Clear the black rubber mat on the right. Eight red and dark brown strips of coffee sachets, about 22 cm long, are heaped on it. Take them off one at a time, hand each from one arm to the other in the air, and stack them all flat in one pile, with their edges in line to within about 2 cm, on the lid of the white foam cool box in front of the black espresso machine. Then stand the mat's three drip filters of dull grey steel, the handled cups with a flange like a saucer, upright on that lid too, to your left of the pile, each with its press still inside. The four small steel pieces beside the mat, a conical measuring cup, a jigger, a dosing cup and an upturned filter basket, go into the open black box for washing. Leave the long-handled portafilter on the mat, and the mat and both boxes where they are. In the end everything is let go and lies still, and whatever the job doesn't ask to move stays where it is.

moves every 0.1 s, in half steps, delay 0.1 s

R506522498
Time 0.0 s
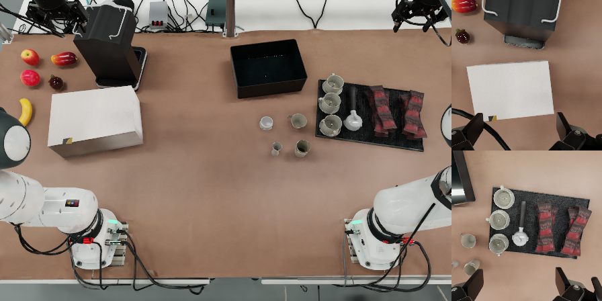C567 R636682432501600493600499500089e630630320 L367677426498600500600502508090e366628309

R514542496
R522568494502498500500
R530582490
R534588486504496500500
R536588479506494500500
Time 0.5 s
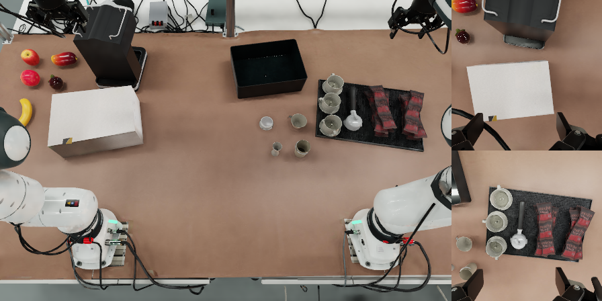C567 R638692433501600492600499499089e630630320 L367677426498600500600502508090e366628309

R536584475506494500500
R534580470506494500500
R534578468506494500500
R534578470506494500500
R534578470506494500500
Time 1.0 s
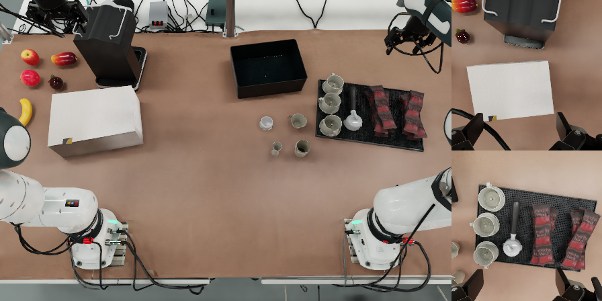C567 R643710432501600493600499501089e631630319 L367677426498600500600502508090e366628309

R534578472506494500500
R534578474506494500500
R534578474506494500500
R532578476506494500500
R532578478506494500500
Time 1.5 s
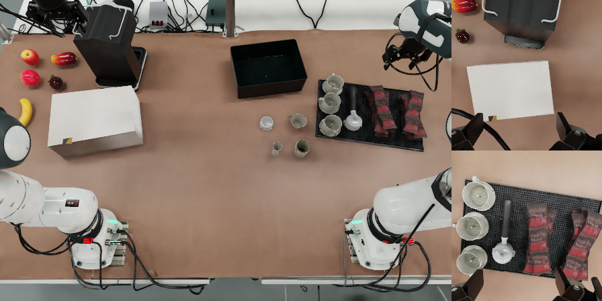C567 R649727430500600495600500503089e632630318 L367677426498600500600502508090e366628309

R532580482506494500500
R534582484506494500500
R534586488504494500495
R534588490504494500495
R526564496504494500495
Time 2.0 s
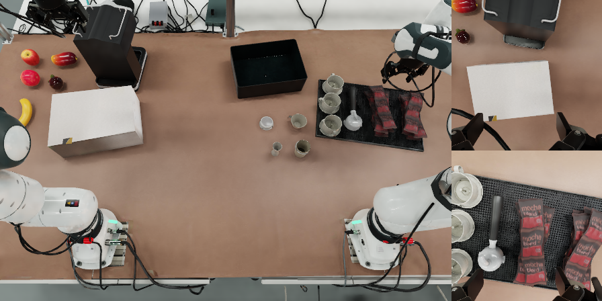C567 R654743427501600497600499505087e633630319 L367677426498600500600502508090e366628309

R524558498504494502500
R520548498
R518544498
R516538498
R512534500
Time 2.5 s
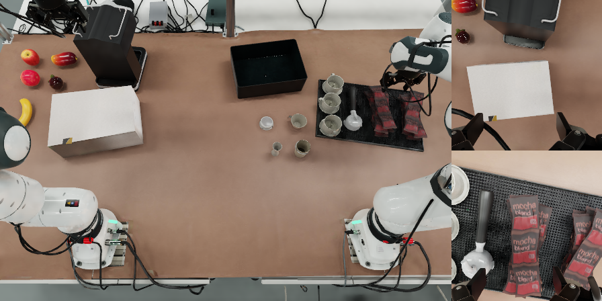C567 R658753426502600498600498507084e634631323 L367677426498600500600502508090e366628309

R510528502
R508524502
R508522502
R508520502
R508520502504498504500
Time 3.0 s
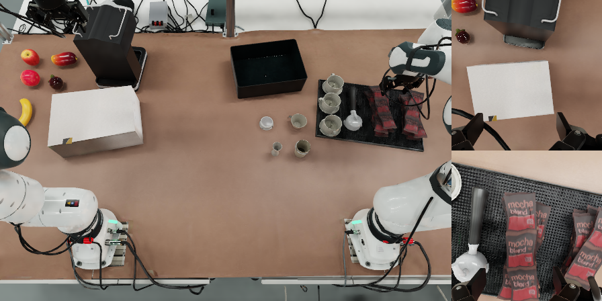C567 R659758425502600498600498507084e634632326 L367677426498600500600502508090e366628309

R506520502504498504500
R504514502504498504500
R502510502
R502504502
hold
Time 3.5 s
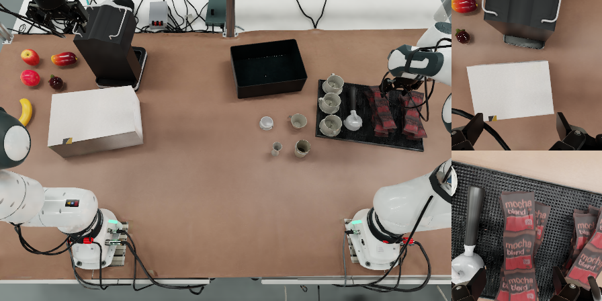C567 R660761425502600498600498508084e634632327 L367677426498600500600502508090e366628309

hold
hold
hold
hold
hold
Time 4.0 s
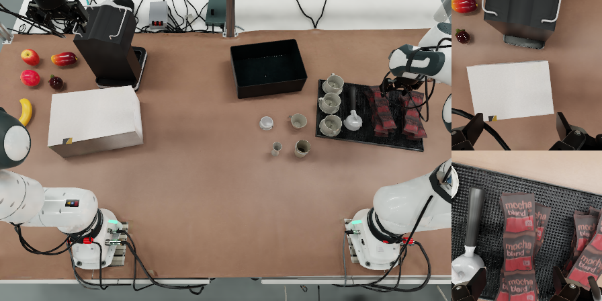C567 R660761426501600500600499508084e635633327 L367677426498600500600502508090e366628309

hold
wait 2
R496516514 L512506496500502500500
R496532528 L524512490502506500500
R493554544 L542520485502510500500
R491570558 L554524481504512500500
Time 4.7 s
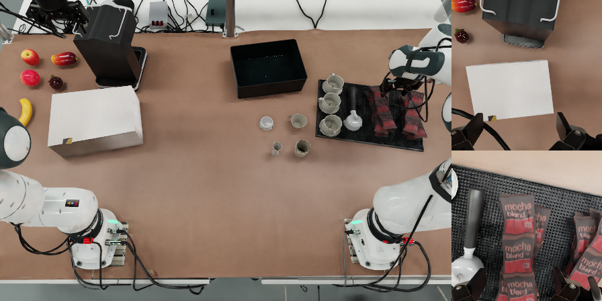C567 R661763426500600501600500508084e635633329 L369678426498600500600502507090e366628308

R491582562 L560524473504514500500
R491588562 L560522467506514498500
R493576548 L561520463508514498500
R493564536 L559520461508514498500
R494544526 L561520459508514498500
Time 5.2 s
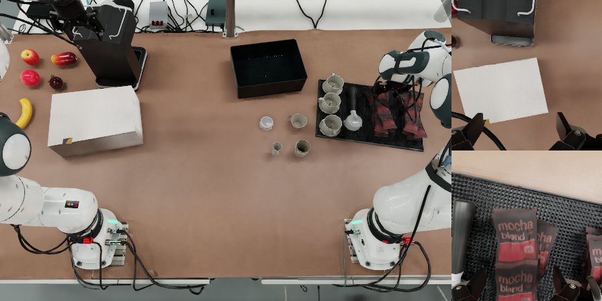C567 R660777433500600500600500508084e635639340 L380684424497600501600503499090e368627306

R494532520 L561522461506514496500
R494516516 L561522461506514496500
R492506514 L561522463506514496500
R492500514 L560522465506514496500
R492498514 L560522465506516496500
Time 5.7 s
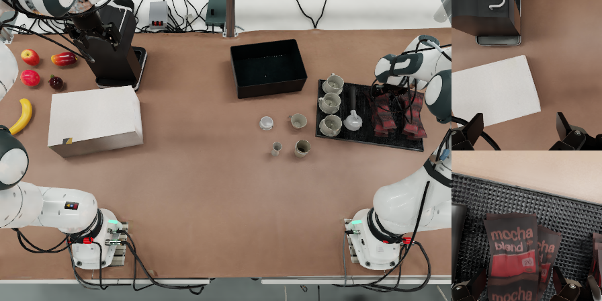C567 R660782434501600500600499508084e636642345 L391689419497600503600503491090e369627300

R492498514 L560522465506516496500
R492500512 L561522463506516496500
R492500510500498502460 L559522463506516496500
R496502506498500502460 L559520463506516494500
R500502502498500500460 L558520465506516494500
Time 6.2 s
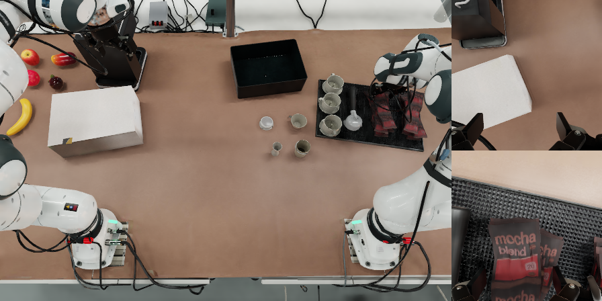C567 R659782436500600501600500508077e635642345 L402694415498600504598503482090e369627297

R502500498498500500460 L558520465508516494500
R502498496498500500460 L556520465508516496500
R502498494498500500460 L556520465506516496500
R502474494498500500460 L556520465506516496500
R500452494 L558520465506516494500
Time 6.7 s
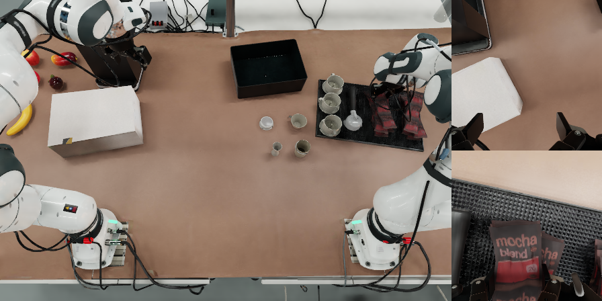C567 R659782437500600501600500508057e635643346 L413699411499600507596503474090e370627295

R488428492498504500490 L558520467506516494500
R476406488500506500490 L556520465506516494500
R450404477500512498490 L554518465506516496500
R428410469500518498490 L554518465506518496500
R411430461500524496490 L556518467506518494500
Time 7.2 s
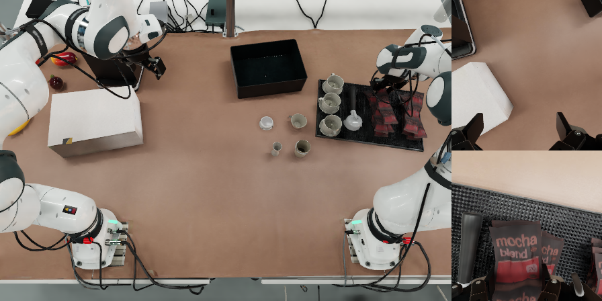C567 R656773438499600500600502506057e635640342 L425705406501600508594502466090e371627294

R405450453500524496490 L556518467504516494500
R407462447500526494490 L556518467504516494500
R411466447500526494490 L556518469504516494500
R417464449500526492490 L558520471504518494500
R419462451500526492490 L558522473504518494500
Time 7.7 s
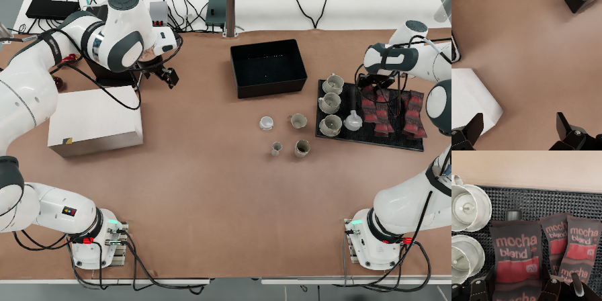C567 R637768435497600499600503492057e630636336 L435709401503599510591502458090e372627293

R419462451502526492490 L560524473504518494500
R419462451502524492490 L560524475504518494500
R421462449502524492490 L562526477502518496500
R423462451502524492490 L564528479502518496500
R423462451500526492490 L566528481500518494500
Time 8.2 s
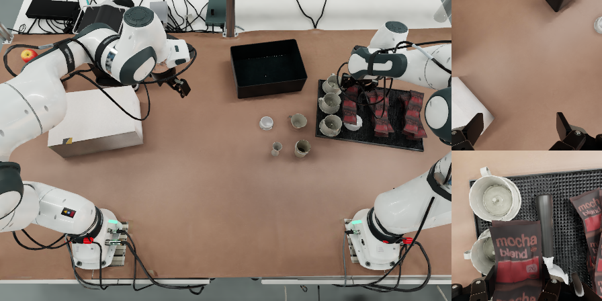C567 R619765431497600499598503478057e626634331 L446714396505599512586502450090e372627293

R425462451500526492490 L566530481502518494500
R425462453502526492490 L566530481502518494500
R425462455502526492490 L564530481502518496500
R427464455502526492490 L564528479502518496500
R427464455502526492490 L564528481502518496500
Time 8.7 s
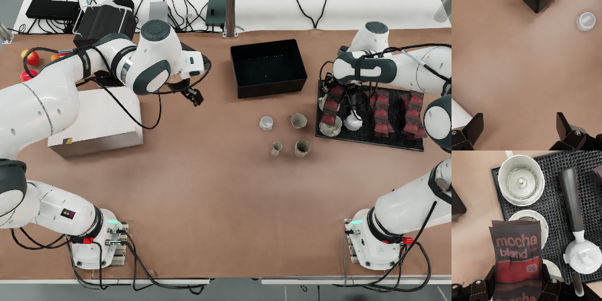C567 R600762426496600498593503464057e623633328 L457719392508599513582501442090e374627296

R429464455502526490490 L564526483502518496500
R429464457504526490490 L562528483502518496500
R429462461504524490490 L562528485502518498500
R429462463504524492490 L562526487504518498500
R430460467504526492490 L564526489504518498500
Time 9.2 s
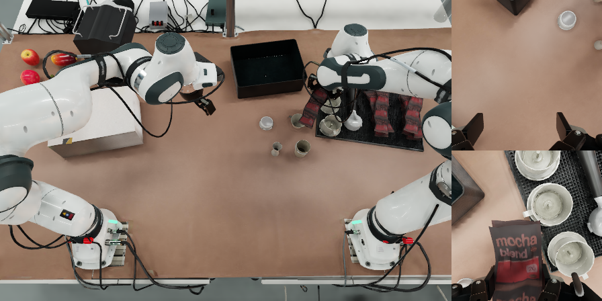C567 R583759421497600498587502451057e620632325 L468724387511599512576499435090e377627299

R430460469504526492490 L566524491504518498500
R430462471504526492490 L566524491504518498500
R428462473504526490490 L568524491504518498500
R428464475504526490490 L570524491504518498500
R426466477504526490490 L570522491504516498500
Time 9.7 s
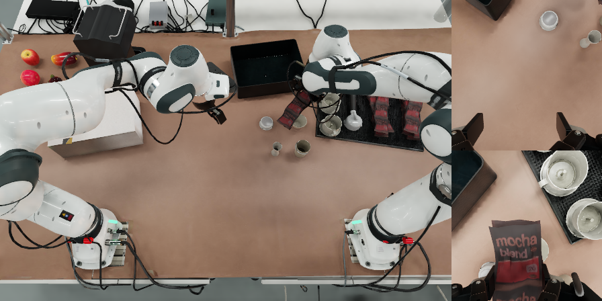C567 R566755415496600498579502439057e618632324 L478730383514598512570499428090e380628304

R426470479504526492490 L572522491504516498500
R424474483504526492490 L572522493504514498500
R424478485504526490490 L572528495504514498500
R422482487504526490490 L572532499504512498500
R420484485504524490490 L570538507502508498500
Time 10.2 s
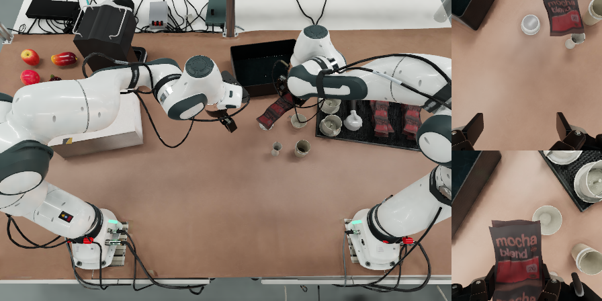C567 R549750410496600498570501428057e614633323 L489735379516598512562499422090e384630310

R422486485504522492490 L566542513502506498500
R448490491504516492490 L552530517
R458490491504514492490 L544528521
R466492492506512492490 L538524523
R468492490506510492490 L534522524
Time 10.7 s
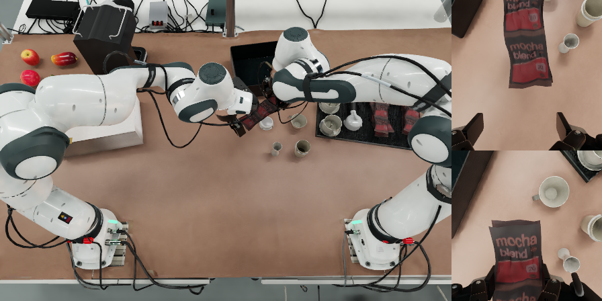C567 R535749405496600497563500422057e610634325 L497742380517598511559499419090e389633318

R472492490506508490490 L530518520
R478492490506506490490 L528514520
R484492494506506492490 L524512518
R488494496506506492490 L522508518
R492494498506506492490 L522506516
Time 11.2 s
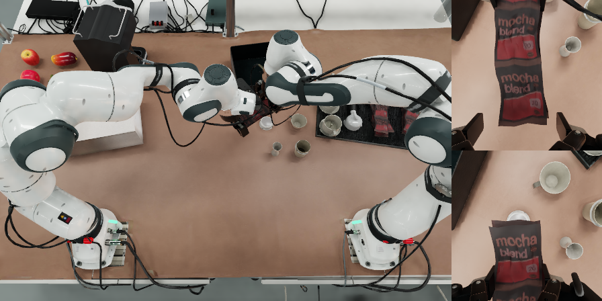C567 R528748402497600497561499421057e609635325 L499746381517598510559498419090e391636322

R492494496506504492490 L520506516
R492494496506504492490 L520506516
R492494496508504492490 L520506516
R496494500508506492490 L518504516
R502494504508506492490 L516502514
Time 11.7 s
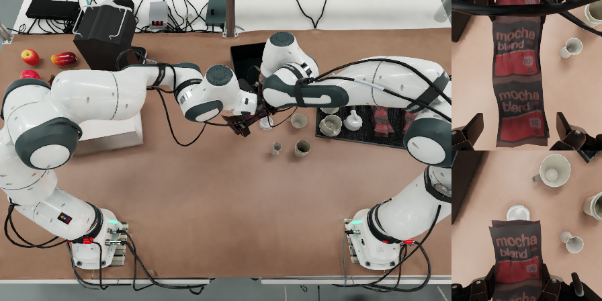C567 R526748400497600496561499421057e608635325 L501748382517598510559498419090e392637324

R506494508508504492490 L514498512
R508494510506504492490 L514496512
R508496510506504492490 L512496512
R508496508506504492490 L512496512
R506496506506504494490 L512498510
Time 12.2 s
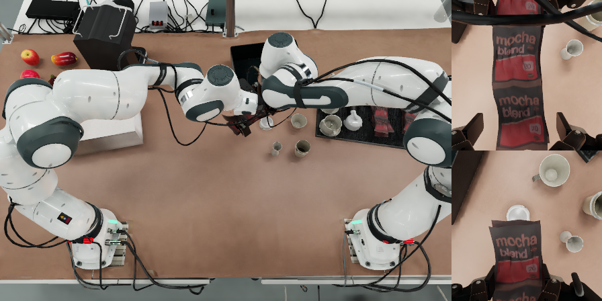C567 R526748400498600497561499421057e608635325 L501748383517598511559499419090e393637325

R502496502504504496490 L508500506
L506500504
L502500502
hold
R504500502
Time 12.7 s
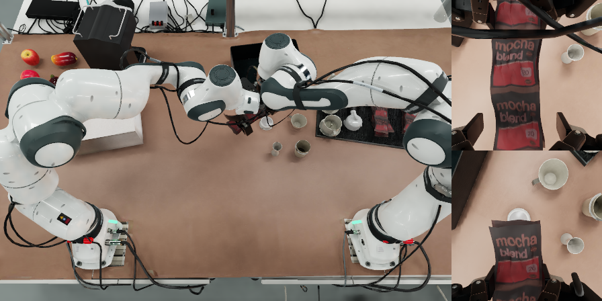C567 R526748400500600499559499419057e607635325 L503748384517598512559499419090e394638325

hold
hold
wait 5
L498500498500500500460
L498500498500500500460
L498500498500500500460
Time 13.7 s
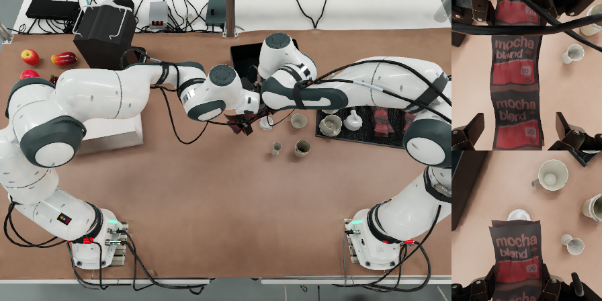C567 R526748401500600500559499419057e607635325 L503748384517598512559499419080e394638325

L498500498500500500460
L498500498500500500460
L498500498500500500460
R498498500500498502519 L498500498500500500460
R498500500500498502519
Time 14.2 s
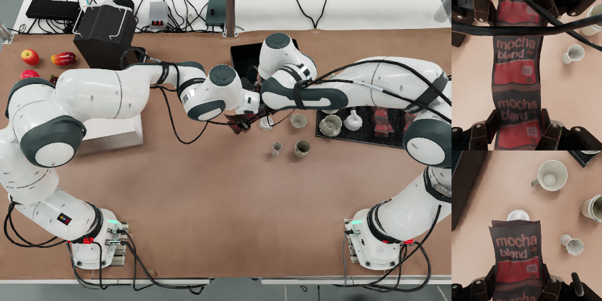C567 R526748401501600499559499419057e607635325 L503748384517598512559500419057e394638325

R498500500500498502519
R498500500500498502514
R514486510 L488500492
R528472520 L478498484
R552460531 L464496473
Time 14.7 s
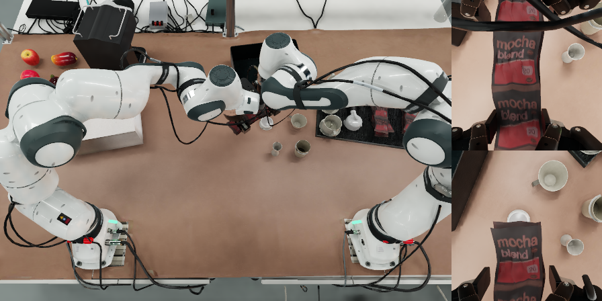C567 R526748401500600500559500420076e608635325 L502749384517598512559500419057e393638325

R572454533 L452492467
R590462523498496500500 L441488463500496498490
R600476511496494500500 L432486465
R604494497494492500500 L426486471500492498490
R606506485494490502500 L424486477500492498490
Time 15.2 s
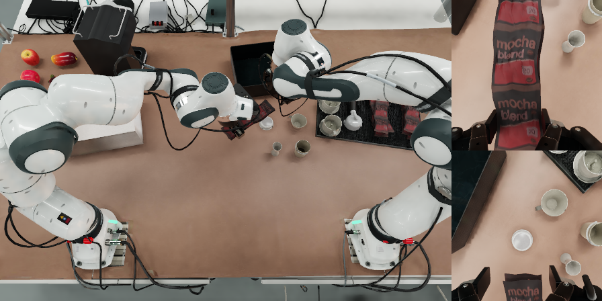C567 R539742410501600502561501421076e612633323 L496750379516598512560500420057e390635320

R604510481494490502500 L422488485500488498490
R602512481496490504500 L424490493500486498490
R600510485498492506500 L424492501502484498490
R600510485498492506500 L426492505502482496490
R600510487498492506500 L428492509502478496490
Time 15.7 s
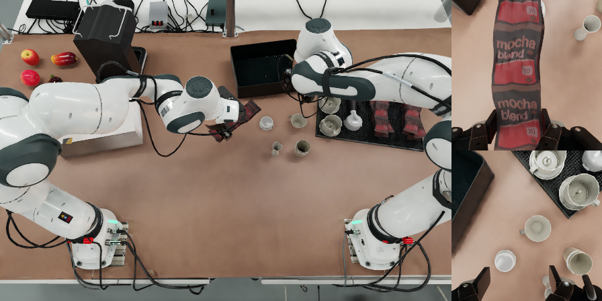C567 R558744411503600500567499425076e617631318 L484750377515598513566500425057e385631313

R598510487498492506500 L428492511500476496490
R596512489498490506500 L428492511500476496490
R594512489500490506500 L428492513502476496490
R594512489500490506500 L428492513502476496490
R594510489500492506500 L428492511502476498490
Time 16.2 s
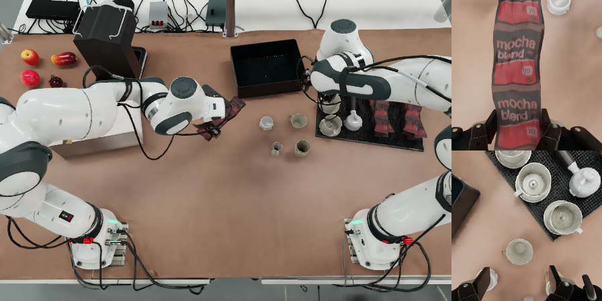C567 R576746412503600500571498430076e622629314 L473752379513598515575500434057e382629308

R594510489500492506500 L430490511502476498490
R594510489500492506500 L430490511502476496490
R594510489500492506500 L432490511502476496490
R594510491500490506500 L430490513502476496490
R594510491500490506500 L430492513502474496490
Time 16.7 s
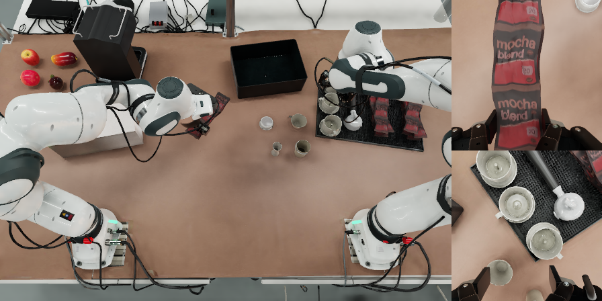C567 R595748414503600499575498434076e625628312 L461753382511598517583500445057e379628303

R592510493500490506500 L430490513502474496490
R592510493502492506504 L430492511502476496490
R592510493502492504500 L430490511502476496490
R592508493502490504505 L430490511502476496490
R592508493502490504500 L432490511502476496490
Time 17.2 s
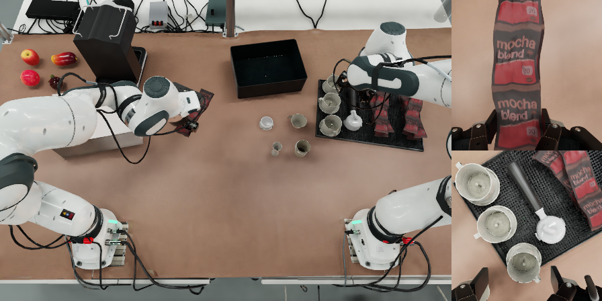C567 R613751415502600499579498439080e628628311 L450754384508598519590500457057e376627299

R594508493502490504500 L432490511502476496490
R594510495502490504500 L432490513502476496490
R594510495502490502500 L432490513504476498490
R592512497502490502500 L432492513504476498490
R592514499502490502500 L432492511504476498490
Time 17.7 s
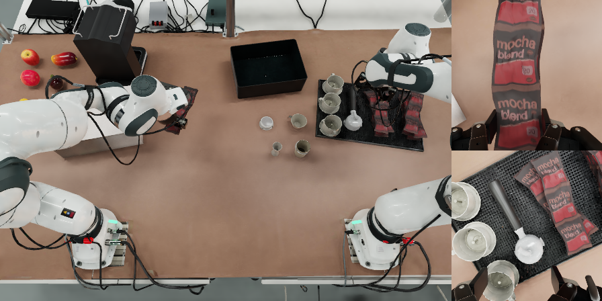C567 R631752416501600499583499444081e631628311 L438755387506598520595500470057e374627295

R594518501500490502500 L430492513504476498490
R596520503500490500500 L430490513504476498490
R596524505500490500500 L430490515504476498490
R598526509500490500500 L430490515504476498490
R598528513498490500500 L430490513504476498490
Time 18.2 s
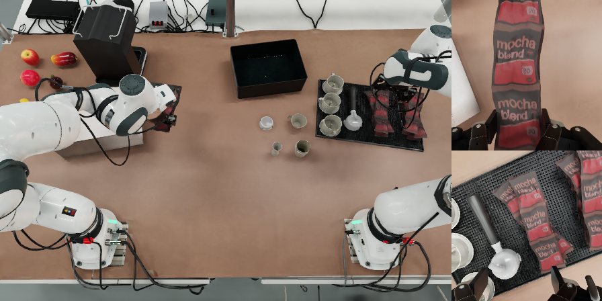C567 R648753415500600500586500450081e633628312 L427756389503598520599501484057e373627293

R600526517498490500500 L430492513504476498490
R600526521498490502500 L430492513504476498490
R598526521500490502500 L430492515504478498490
R598526521500490502500 L430490515504478498490
R596528521500492502500 L430490515506478498490
